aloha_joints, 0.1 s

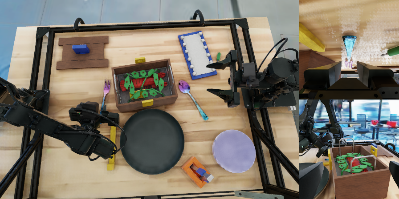R joints 0 2 0 1 7 -2, 20 -216 190, 11 99 -2, 99 -11 0, 80. L joints -25 114 58 -56 -46 -120, -22 188 31, 75 -15 -65, 18 98 -1, 32. Camera -201 -3 748, 27 -1 -96, -5 -100 0
[-0.437, 1.985, 1.011, -0.976, -0.811, -2.100, 0.39, -0.001, 0.033, 0.008, 0.022, 0.117, -0.028, 1.00]

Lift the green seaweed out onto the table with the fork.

[-0.389, 2.012, 0.966, -0.869, -0.832, -2.039, 0.39, -0.001, 0.033, 0.008, 0.022, 0.117, -0.028, 1.00]
